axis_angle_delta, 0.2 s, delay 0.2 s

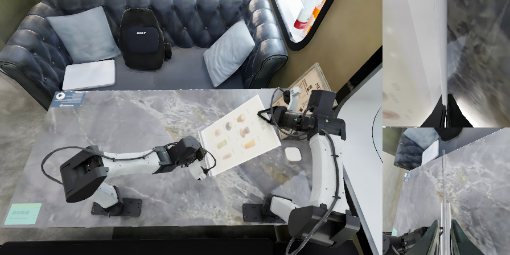R 293 -244 289, 54 66 -52, 18 -69 -70, 14. L 222 -44 92, 45 -60 -67, -16 68 -72, 4. Camera -120 -12 900, 50 3 -87, 4 -100 -1

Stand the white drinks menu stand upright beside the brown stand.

right position: 0.0 0.0 0.0; gripper: 0.2
left gripper: 0.0
